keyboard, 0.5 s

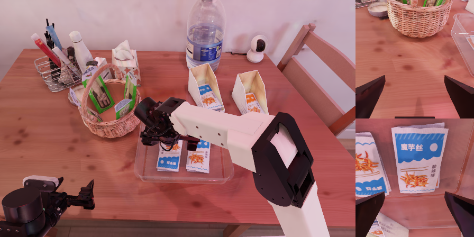R -19 629 368, 4 94 33, -99 0 13, 86. L -278 604 229, 12 57 82, 99 -6 -11, 88. Camera 696, 0 80 59, 100 0 0

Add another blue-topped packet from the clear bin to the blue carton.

R> a6 f23 s12
